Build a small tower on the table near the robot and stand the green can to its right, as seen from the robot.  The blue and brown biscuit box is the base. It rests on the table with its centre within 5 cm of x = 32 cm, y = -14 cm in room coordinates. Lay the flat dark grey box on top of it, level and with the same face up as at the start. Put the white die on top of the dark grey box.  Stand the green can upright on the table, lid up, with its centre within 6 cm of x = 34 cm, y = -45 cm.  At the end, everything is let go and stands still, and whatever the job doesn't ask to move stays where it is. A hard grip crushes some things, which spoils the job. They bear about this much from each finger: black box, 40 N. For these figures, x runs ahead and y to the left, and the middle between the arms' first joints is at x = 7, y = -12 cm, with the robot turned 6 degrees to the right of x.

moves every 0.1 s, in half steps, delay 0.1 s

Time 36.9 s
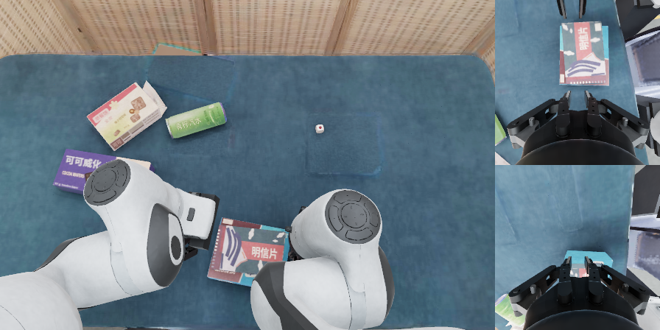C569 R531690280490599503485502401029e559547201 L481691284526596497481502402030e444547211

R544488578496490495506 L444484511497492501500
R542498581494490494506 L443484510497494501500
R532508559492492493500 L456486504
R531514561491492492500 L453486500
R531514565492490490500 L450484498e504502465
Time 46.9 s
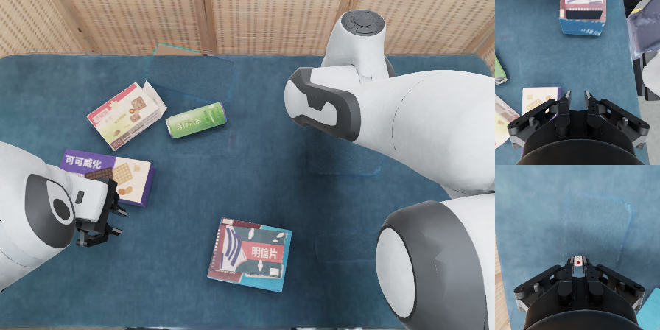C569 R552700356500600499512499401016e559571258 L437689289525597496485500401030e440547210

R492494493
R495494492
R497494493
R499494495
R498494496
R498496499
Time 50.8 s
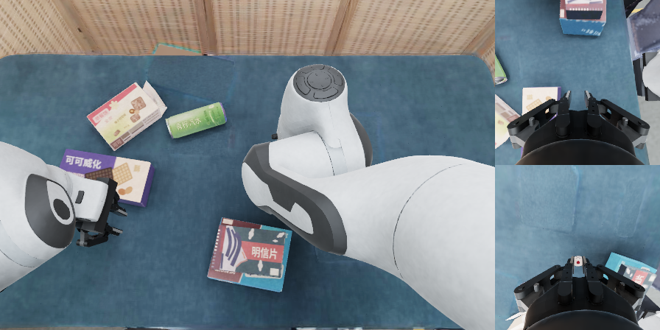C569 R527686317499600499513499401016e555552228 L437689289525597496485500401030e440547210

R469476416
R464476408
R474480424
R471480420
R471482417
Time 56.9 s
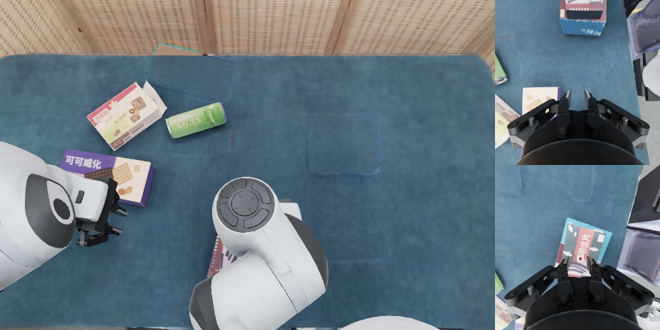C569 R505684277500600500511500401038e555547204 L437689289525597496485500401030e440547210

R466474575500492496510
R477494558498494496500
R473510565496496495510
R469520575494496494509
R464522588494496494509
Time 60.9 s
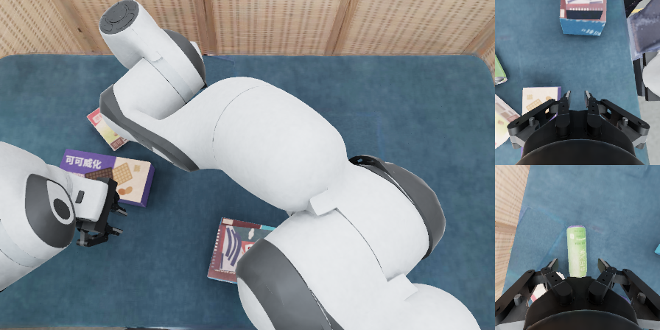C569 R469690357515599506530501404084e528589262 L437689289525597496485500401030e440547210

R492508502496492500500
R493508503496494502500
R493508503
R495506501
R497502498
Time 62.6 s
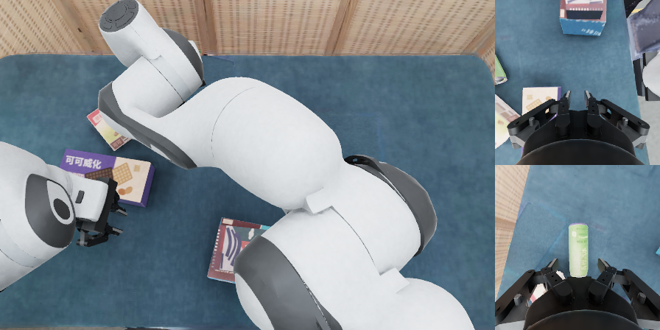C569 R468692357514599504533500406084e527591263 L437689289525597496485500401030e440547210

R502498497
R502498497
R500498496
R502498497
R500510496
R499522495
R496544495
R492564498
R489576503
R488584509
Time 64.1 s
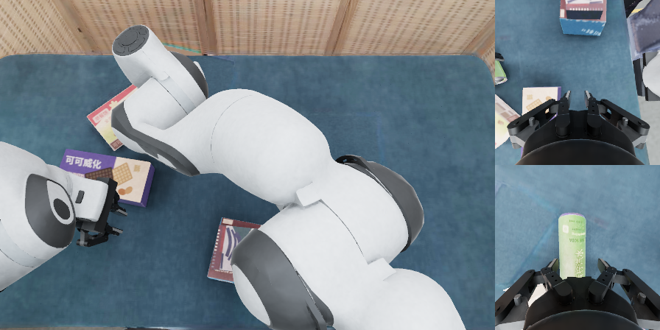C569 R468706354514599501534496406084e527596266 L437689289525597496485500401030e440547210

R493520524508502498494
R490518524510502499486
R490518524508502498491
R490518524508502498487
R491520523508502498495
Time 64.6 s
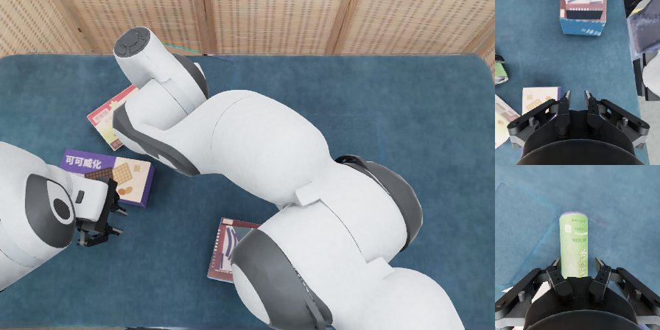C569 R468707354514599501534497406070e526597266 L437689289525597496485500401030e440547210

R492518521508502498491
R492512516507502497500
R496504511505500499493
R498498508
R501492505503500499493
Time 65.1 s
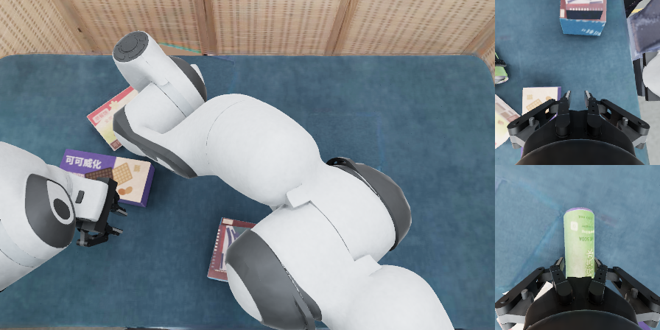C569 R466710356514599504533499406059e525600266 L437689289525597496485500401030e440547210

R505490503
R505490503501500498492
R504492500
R505490499501500498460
R505488499501500498460
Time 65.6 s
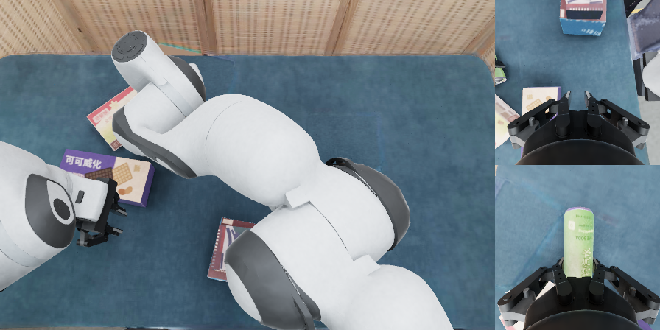C569 R466709357514599505533500406053e525600266 L437689289525597496485500401030e440547210

R505480499500500500460
R505472499
R505450499
R505430499
R505424496
R508426491
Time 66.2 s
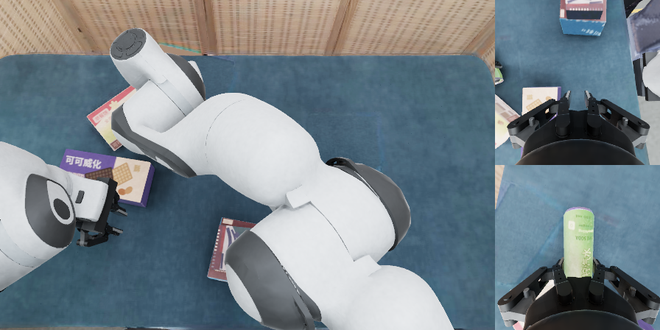C569 R466706358513599506533501406053e525599266 L437689289525597496485500401030e440547210

R508442486
R510458483
R509470482494498499490
R510476480494498499490
R508476479494498499490
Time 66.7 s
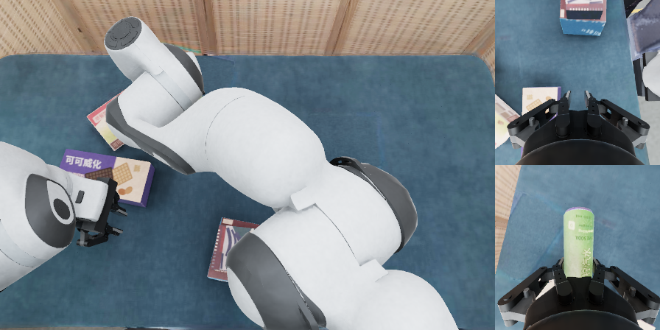C569 R466701359514599507533502406053e525597265 L437689289525597496485500401030e440547210

R507476481
R506476483
R505480487
R504488489
R505496491
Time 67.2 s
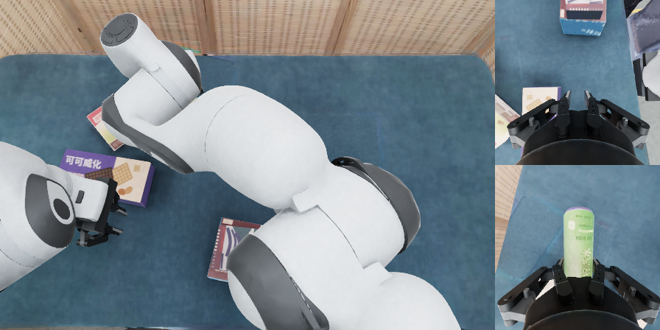C569 R466698358515599506533500406053e525595265 L437689289525597496485500401030e440547210

R506504494
R504508498
R500506500
R496504502
R492500502
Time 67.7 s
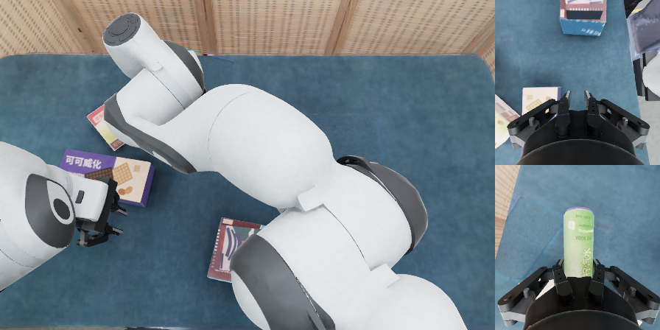C569 R468698356515599504534499406053e526594264 L437689289525597496485500401030e440547210

R491500504
R492500505
R495500504
R497500505
R498502503
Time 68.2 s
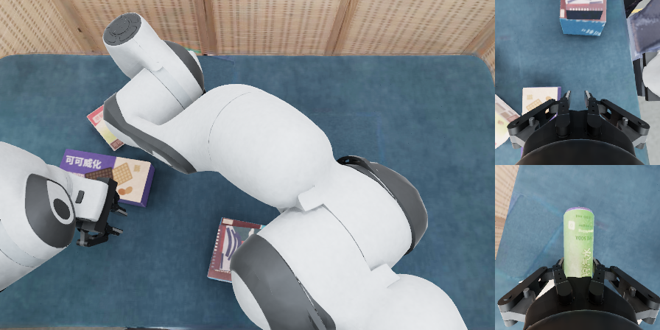C569 R467698356514599504534499406053e527594264 L437689289525597496485500401030e440547210

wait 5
R517494491499500506490
R534486483496498511490
R560476466493494519490
R582466449490492524490
R595456436489492526490
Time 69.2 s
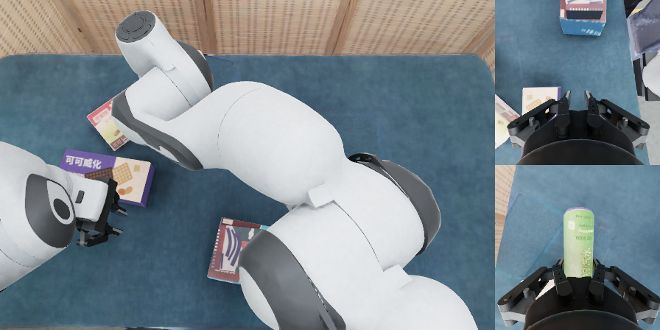C569 R469698356507600503535500406053e530590264 L437689289525597496485500401030e440547210

R578460437491494518490
R574462430490494517490
R569468425489492522490
R572470419487490525490
R562478435491492518490
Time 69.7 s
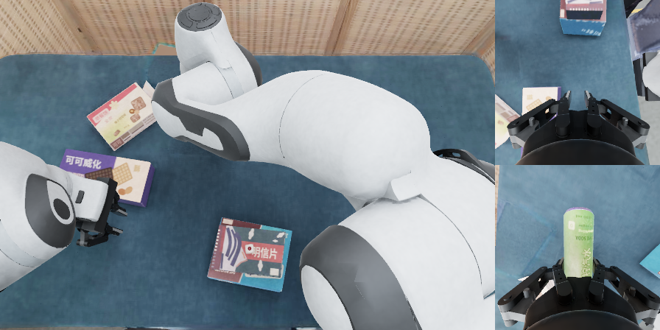C569 R483692348490599495540500408053e545576260 L437689289525597496485500401030e440547210

R570478434491494518490
R569476432490494520490
R573474425488492523490
R560478438492494516490
R566478437492494516490
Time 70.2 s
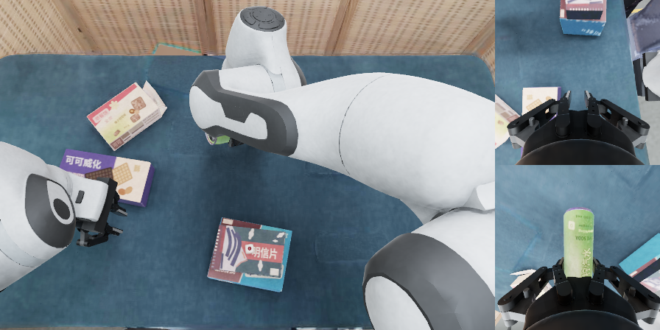C569 R494689341478597489543499410053e555569255 L437689289525597496485500401030e440547210

R566478432490494520490
R571478424488492523490
R560482436491494515490
R564480431488492516490
R565478427487492518490
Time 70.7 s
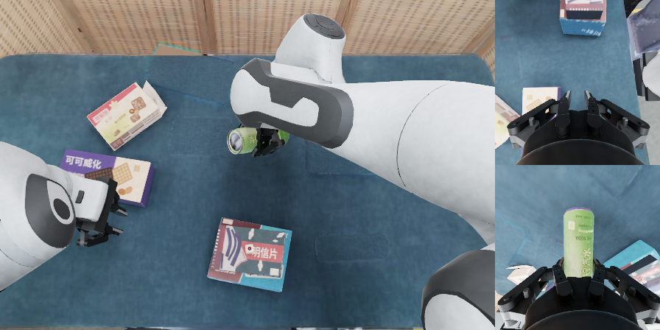C569 R506686334465592483546501411053e563564250 L437689289525597496485500401030e440547210

R570476418484490523490
R557480432486492515490
R562480432485494517490
R559480428484492519490
R564478420484492523490
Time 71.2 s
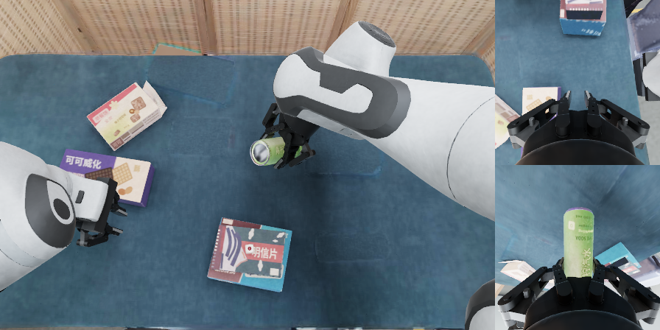C569 R519684324454585474550501414053e569561245 L437689289525597496485500401030e440547210

R552482433487494518490
R557484432485494517490
R559482428484492519490
R565480422482492522490
R552484436485494517490
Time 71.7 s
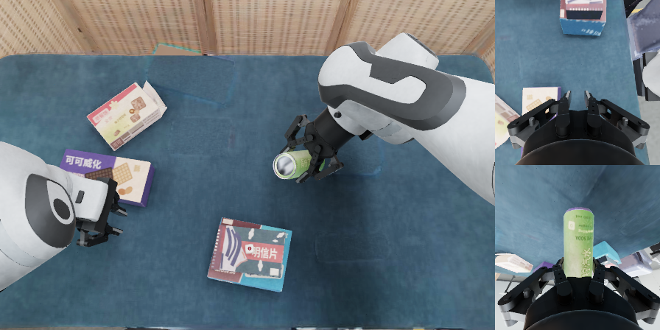C569 R529682316445577466554501416053e574560243 L437689289525597496485500401030e440547210

R558484434484494519490
R560484431481494519490
R567484424479492523490
R551488438483494517490
R556492438481494519490
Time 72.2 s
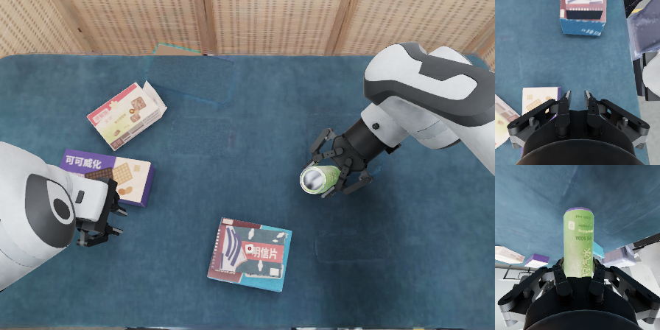C569 R542679306437565457557502418053e579560241 L437689289525597496485500401030e440547210

R558496434480492521490
R568498426477490523490
R555504440480490518490
R562508439478490517490
R568508438477488519490
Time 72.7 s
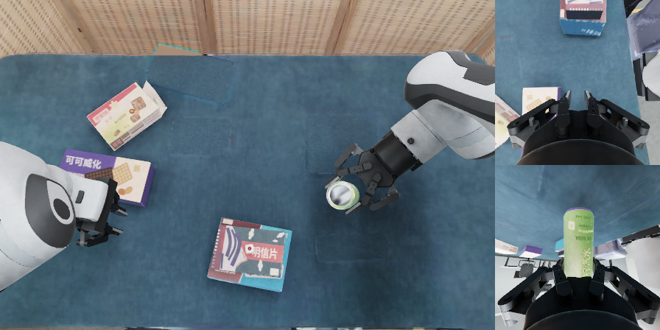C569 R551678298431554452558503419053e584561241 L437689289525597496485500401030e440547210

R578504432475484522490
R564504448478486517490
R569508448478488517490
R572510443475486518490
R580508433473484521490
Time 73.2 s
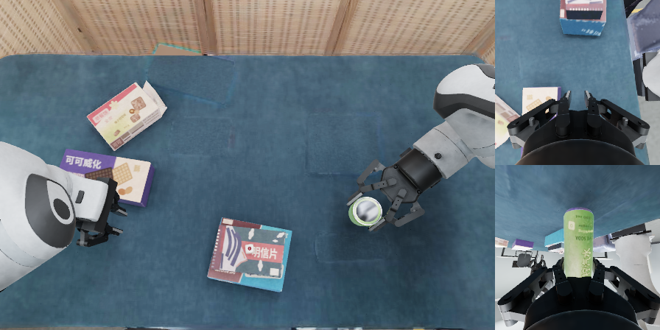C569 R563679288427541445562503421053e592566244 L437689289525597496485500401030e440547210

R563508445477486519490
R568514445477488519490
R567516447475486518490
R566516444475484518490
R560514450476486516490
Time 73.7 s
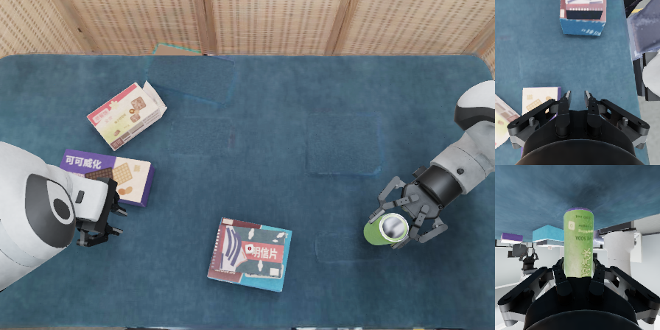C569 R573681281426528439564503423053e599572246 L437689289525597496485500401030e440547210

R551520458480488514490
R541522466482488510490
R535522469484488507490
R528516473487488506490
R522514476488490504490
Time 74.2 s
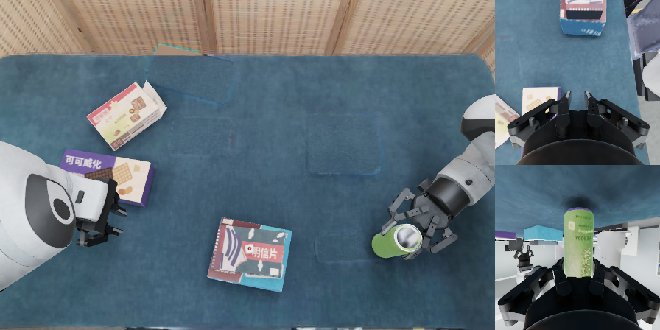C569 R579686276426519436566503425053e605579250 L437689289525597496485500401030e440547210

R518512478489490503490
R518510478489490503490
R517510480490490501490
R517510480490490501490
R517510480490490501490
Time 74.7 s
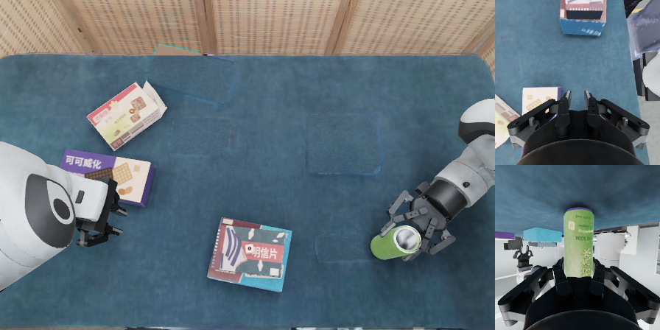C569 R579688276426518436566503425053e606582251 L437689289525597496485500401030e440547210

R517510480491490499490
R517508480491490499490
R517508480491490499490
R517508480491490499490
R517508480491490499490
R517508480491490499490
R513508482493492500490
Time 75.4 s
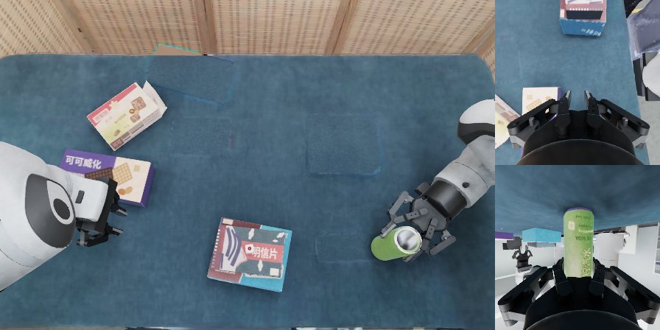C569 R580688275426517434567503426053e607583251 L437689289525597496485500401030e440547210

R507508488494496499490
R504508493
R503508495
R502508497
R501508498
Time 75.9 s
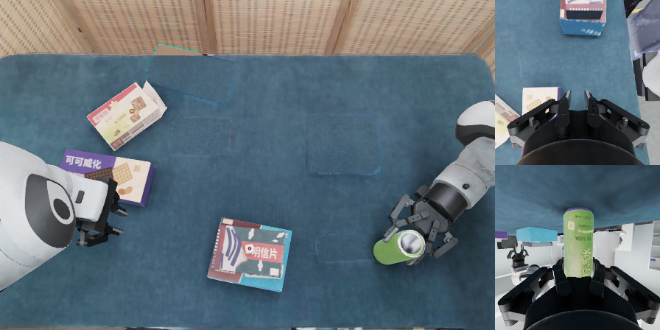C569 R581688274428514432569502428053e608584252 L437689289525597496485500401030e440547210

R501508498
R500508500
R500508500
R500506500499500497532
R500502500499500497532
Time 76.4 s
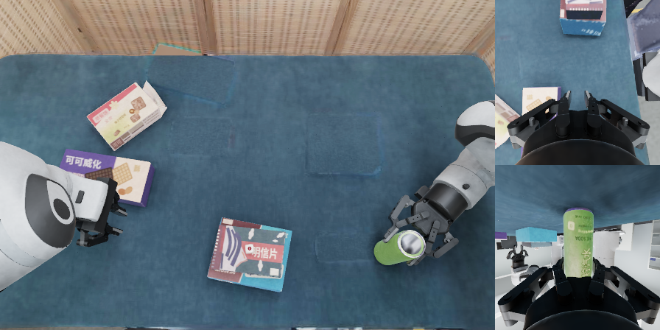C569 R581688274428514432569501428053e608584252 L437689289525597496485500401030e440547210

R500502500499500497532
R499500502501502498525
R495494504502502501513
R494490506
R502488513
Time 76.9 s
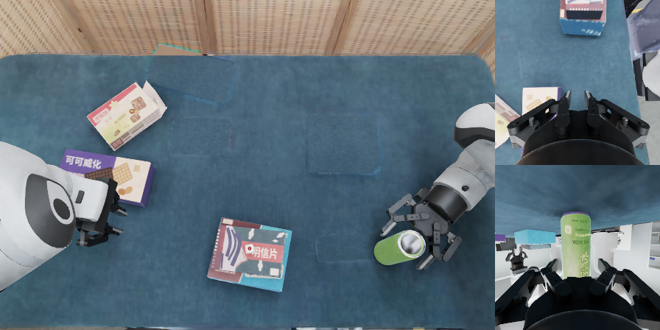C569 R582690273429515431570500428085e608585252 L437689289525597496485500401030e440547210

R509486520
R524480533
R538474546
R548464552
R551458554
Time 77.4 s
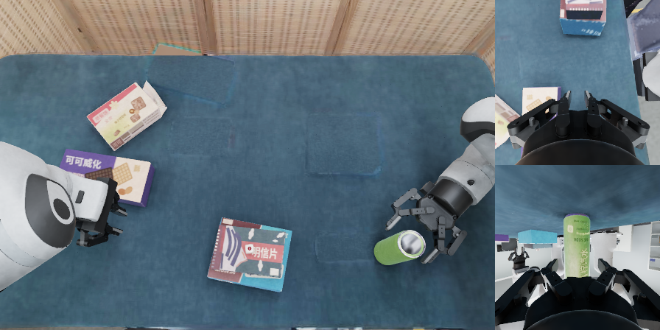C569 R585688277429516432569500428085e608586252 L437689289525597496485500401030e440547210

R539464544
R539454544
R540446545
R534446541
R529452536
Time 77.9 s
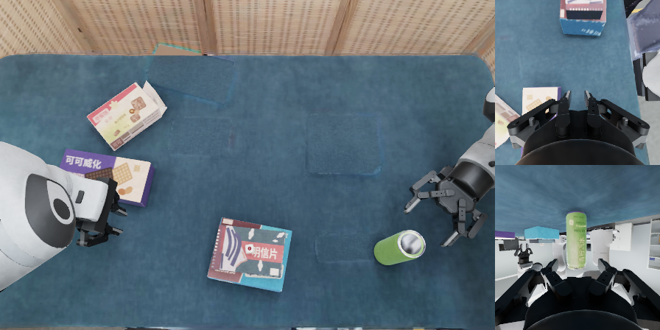C569 R594682284428516432569500428085e610589253 L437689289525597496485500401030e440547210

R516466524
R505476515
R498484508
R494486506
R495484504
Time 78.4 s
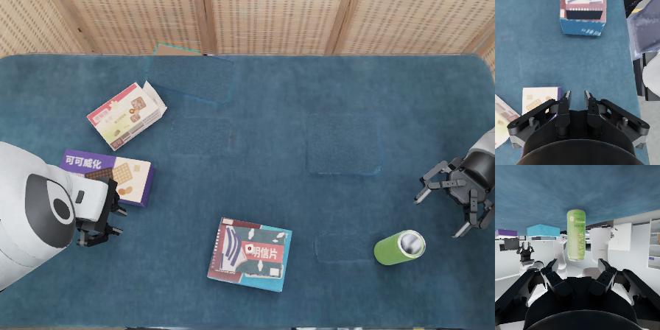C569 R597679287428516432569500428085e611590254 L437689289525597496485500401030e440547210

R496486507
R495488509
R493492508
R492496505
R492498505
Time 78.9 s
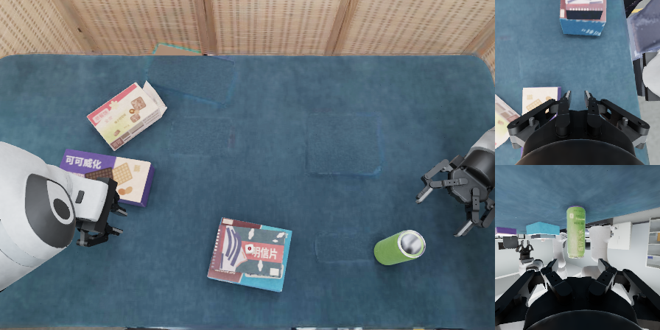C569 R597677288429515431569500428085e611590254 L437689289525597496485500401030e440547210

R493498503
R496498502
hold
hold
hold
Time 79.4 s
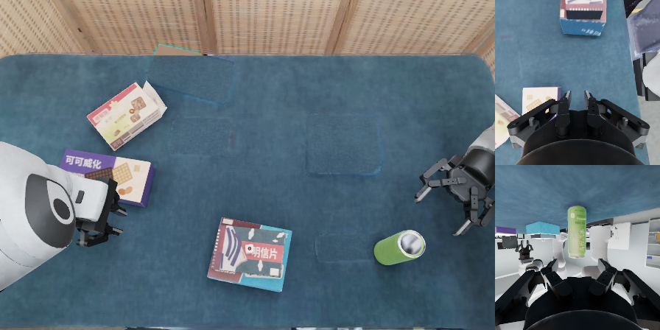C569 R597677288429515431570501428085e610590254 L437689289525597496485500401030e440547210

hold
hold
hold
hold
hold
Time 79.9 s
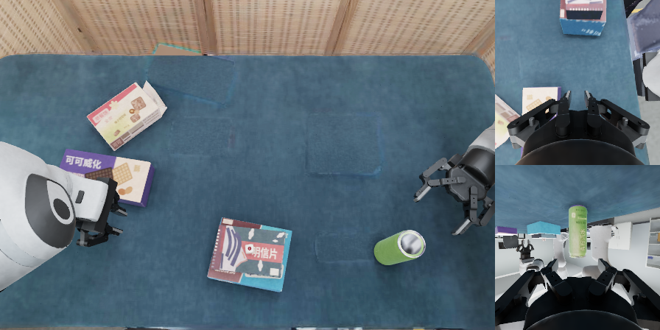C569 R596677288429515432569501428085e610590254 L437689289525597496485500401030e440547210

hold
hold
hold
hold
hold
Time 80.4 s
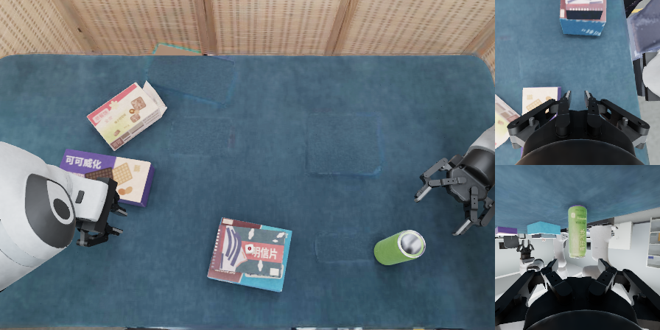C569 R597677288428515432569501428085e611590254 L437689289525597496485500401030e440547210

hold
hold
hold
hold
hold
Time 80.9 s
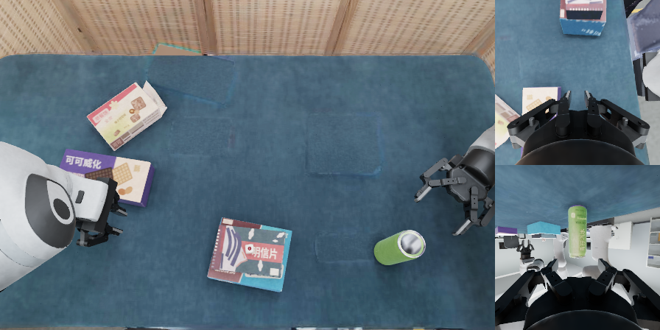C569 R597677288428515432569501428085e611590254 L437689289525597496485500401030e440547210

done
